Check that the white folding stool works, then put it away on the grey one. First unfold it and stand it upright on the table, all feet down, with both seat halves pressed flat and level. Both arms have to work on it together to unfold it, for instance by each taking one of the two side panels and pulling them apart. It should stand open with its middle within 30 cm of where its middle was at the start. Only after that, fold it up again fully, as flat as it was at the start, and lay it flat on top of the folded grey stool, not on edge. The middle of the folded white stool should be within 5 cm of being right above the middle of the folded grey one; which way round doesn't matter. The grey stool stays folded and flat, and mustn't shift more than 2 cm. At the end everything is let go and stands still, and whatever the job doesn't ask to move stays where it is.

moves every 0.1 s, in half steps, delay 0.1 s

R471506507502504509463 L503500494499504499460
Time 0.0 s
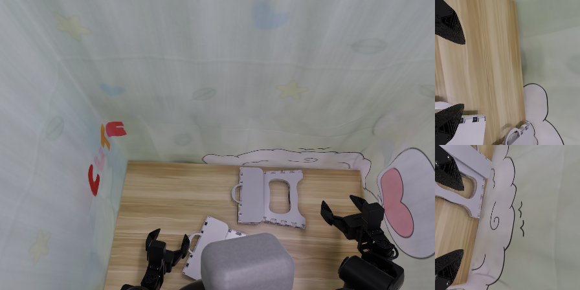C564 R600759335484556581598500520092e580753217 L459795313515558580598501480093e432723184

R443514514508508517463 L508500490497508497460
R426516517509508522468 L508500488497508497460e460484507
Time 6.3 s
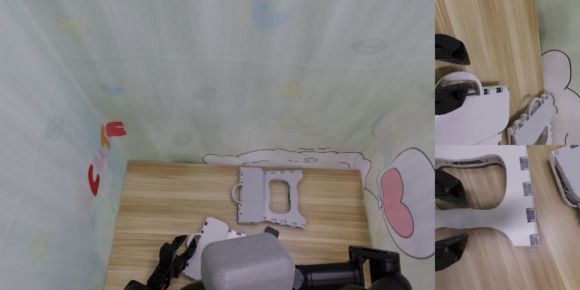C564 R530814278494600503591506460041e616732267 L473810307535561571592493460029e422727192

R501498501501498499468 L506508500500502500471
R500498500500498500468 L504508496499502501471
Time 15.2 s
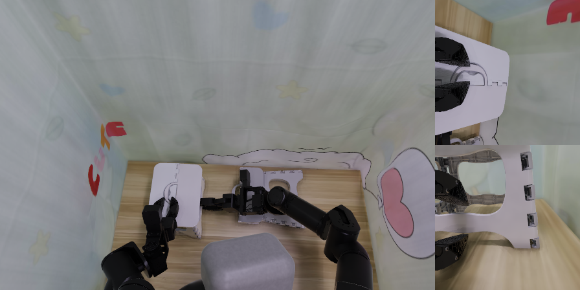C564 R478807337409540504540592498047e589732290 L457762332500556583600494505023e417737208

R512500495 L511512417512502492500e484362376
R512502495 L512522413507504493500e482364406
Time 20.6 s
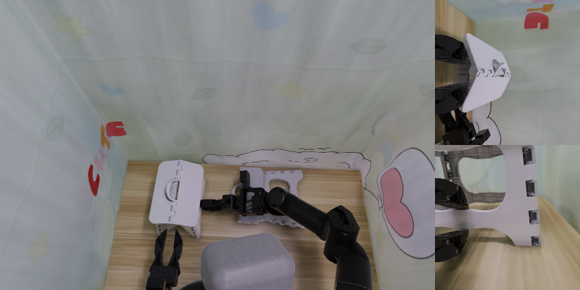C564 R478809336409541504541591498033e588733290 L461762307505522598600500495028e419706181

L493442539
L495460551498500504500
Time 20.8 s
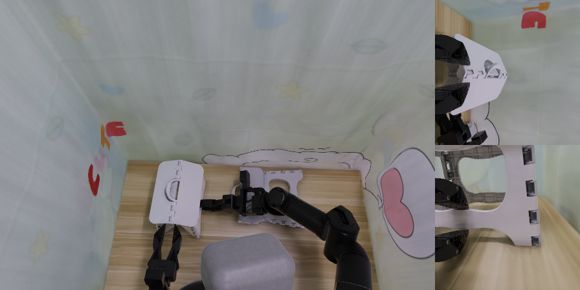C564 R478809336409541504541591498033e588733290 L461756311505524597600500495028e417704181

L497482565495500507500
L498476569501500507500
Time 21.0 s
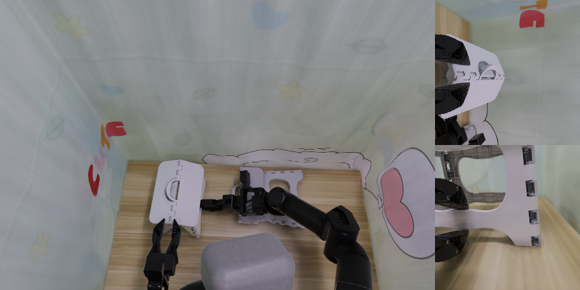C564 R478809337409541504541591498033e589733290 L460755315504527596600502495028e417707183

L500480571501500507500
L498488572498498507500
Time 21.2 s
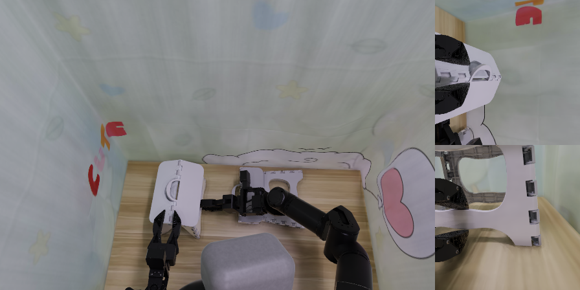C564 R478809337409541504541591498033e589733290 L460754322504528596600505495028e417715186

L497484568501498507500
L498484545
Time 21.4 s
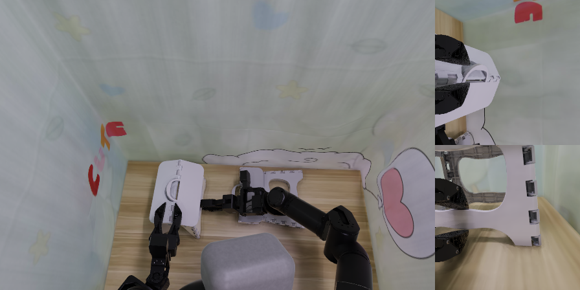C564 R478809337409541504541591498033e589733290 L460754328503530595600507495028e418722191

L500490535500500506500
L498498534497498508500
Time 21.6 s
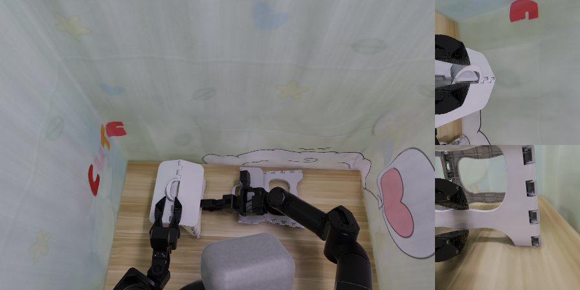C564 R478809337409541504541591498033e589733290 L460754332502530595599509495028e419728195

L500490535500498506500
L502492528500500503500
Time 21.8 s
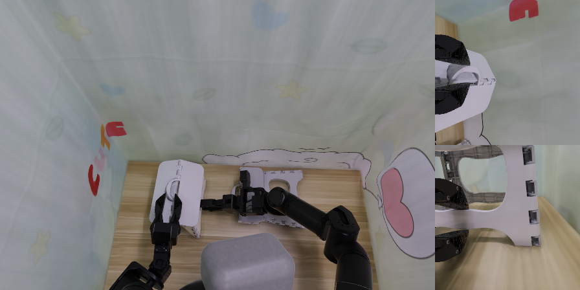C564 R478809337409541504541591498033e589733290 L460754335500532595599512495028e419732199

L499494523500500503500
L499494520
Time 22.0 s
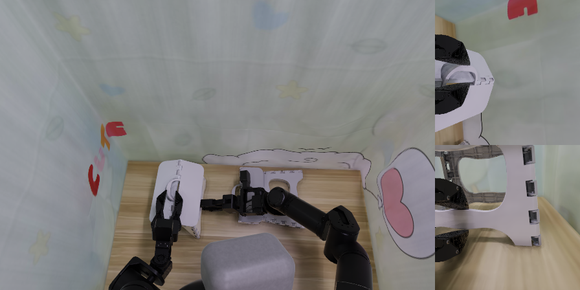C564 R478809337409541504541591498033e589733290 L460754337500532595599513495028e420735202

L499496517500498503500e493516528
L499498514e490514528
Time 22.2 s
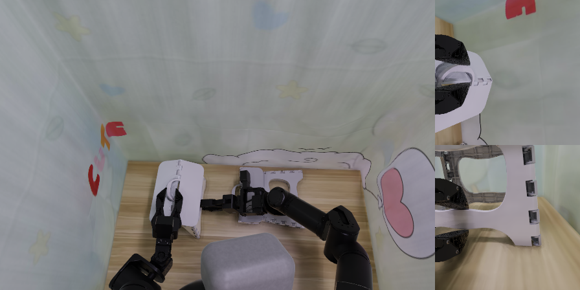C564 R478809337409541504541591498033e589733290 L460754339500532595599514496028e420737204

L502498514498500504500
L501500513
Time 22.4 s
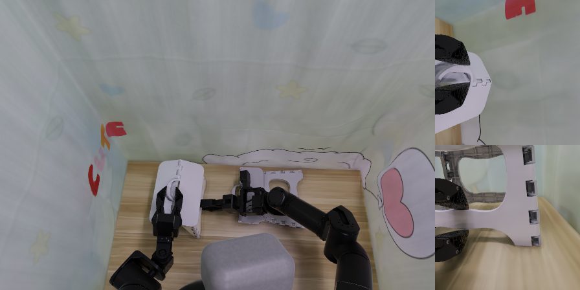C564 R478809337409541504541591498033e589733290 L460754340499533594599515496028e419738207

L502496511
L500498506
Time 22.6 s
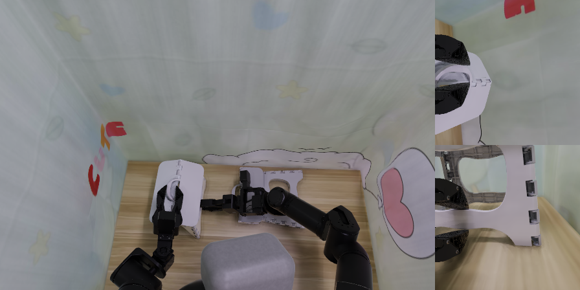C564 R478809337409541504541591498033e589733290 L460754342498534594599516496028e420740209

hold
hold
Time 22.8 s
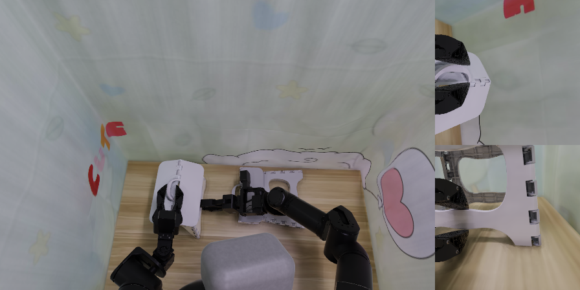C564 R478809337409541504541591498033e589733290 L460754342498533594599516496028e420740209

hold
L496504504492502500500
L490510507483502499500
L482500513486502499500
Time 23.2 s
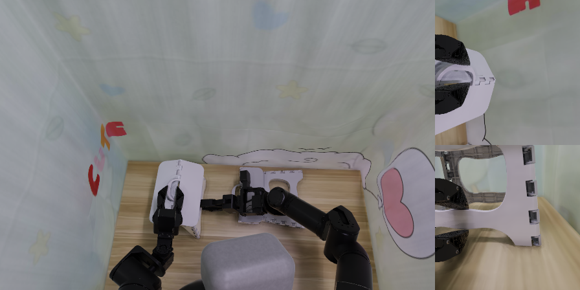C564 R478809337409541504541591498033e589733290 L460756342500539592599515494028e421742211

L481500515486502499500e522534551
L481504512492500500500
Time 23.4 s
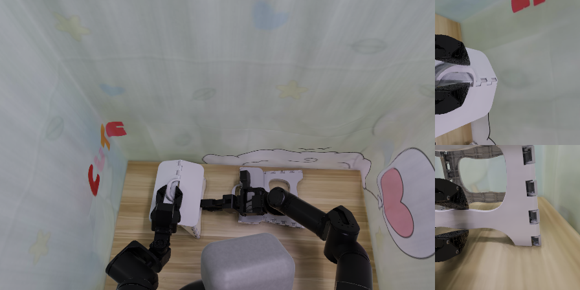C564 R478809337409541504541591498033e589733290 L460757342502545589599514491028e423745215

L482502513
L490512507
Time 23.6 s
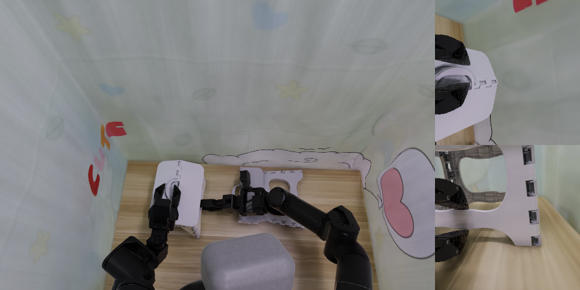C564 R478809337409541504541591498033e589733290 L458757344502546589599514491028e424747218

L496510501
L499510501e479490503
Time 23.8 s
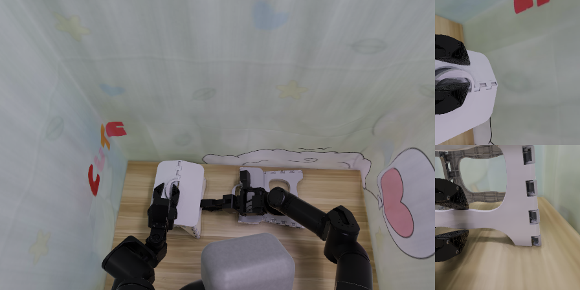C564 R478809337409541504541591498033e589733290 L457758344501546589599514492028e423746217

L496510504e476490503
L496512501500500503472
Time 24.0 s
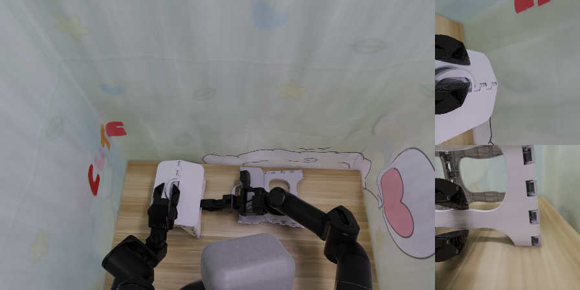C564 R478809337409541504541591498033e589733290 L457759345501546589599513492028e422745217

L499508499499500501472
L501504499499500501480
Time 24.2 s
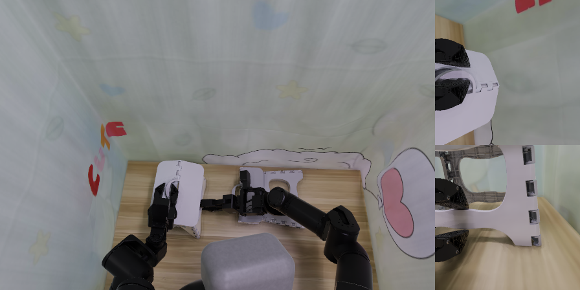C564 R478809337409541504541591498033e589733290 L457759345501546589599514491018e421745217

L497502500500500500485
L497502500500500500485
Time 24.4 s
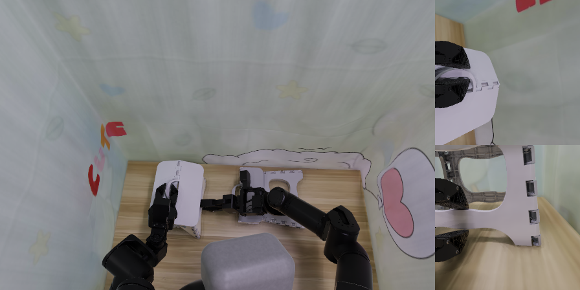C564 R478809337409541504541591498033e589733290 L457760345501546589599514491016e421745218

L497500500500500500485
hold
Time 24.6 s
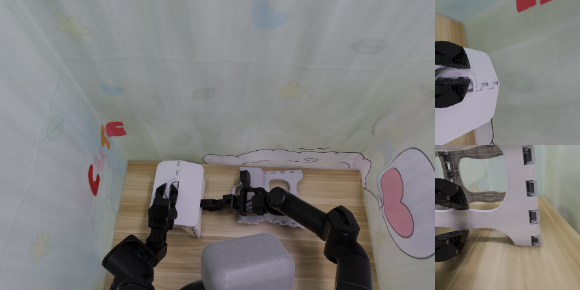C564 R478809337409541504541591498033e589733290 L457760345501546589599514491016e421745217

hold
R523466514499500487490 L502474514500500497490
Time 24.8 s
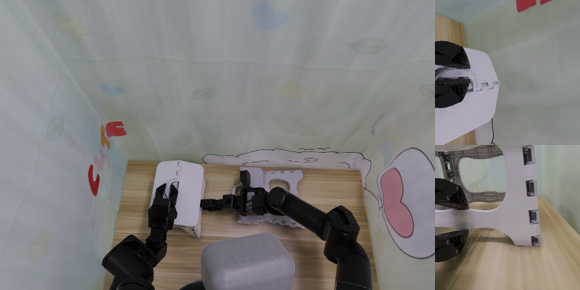C564 R478809337409541504541591498033e589733290 L457760345501546589599514491016e421745218

R548432526500500476490 L504446529499498493490
R558418534501498475490 L506436536503498492490
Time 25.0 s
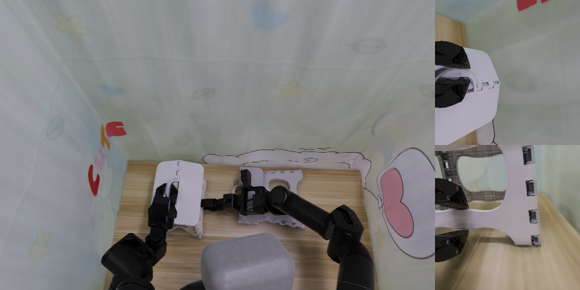C564 R481806337412547503547588496033e593731290 L457759345502549587599513490015e423747221

R550426531501498477490 L503442536506498495490e521524570
R547442522501498477490 L500456527504496496490e507514564
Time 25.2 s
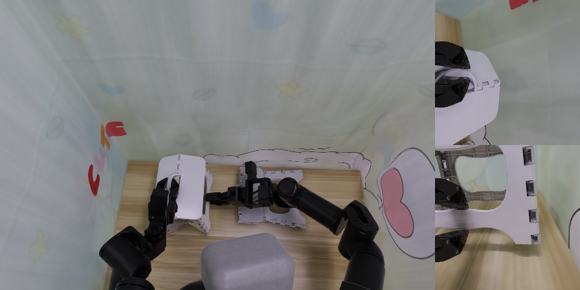C564 R487799340417555503555583496033e599726292 L459753348504548588599510490015e428751229

R552448518502500476490e535470500 L503466524
R556450517501500475490e533472500 L505472523
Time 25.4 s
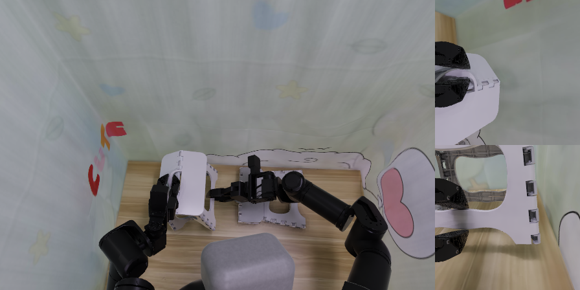C564 R492794342422562503562578496033e602722292 L460749350505547588599509490015e429753235

R550456514500500479490 L505478520
R553458514500500479490 L511480517e495500539
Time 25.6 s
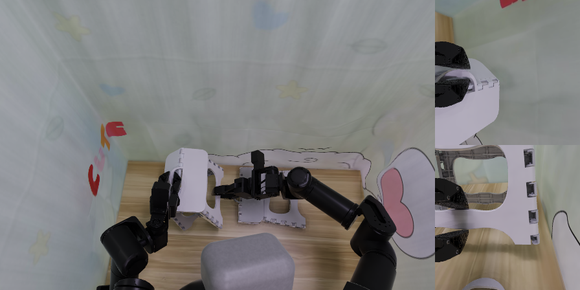C564 R497789343428569503569572496033e606719292 L461747352504547588599509491014e431754239

R562460508498500474490 L516484515e486496538
R558464510500500476490 L515488513501500501490
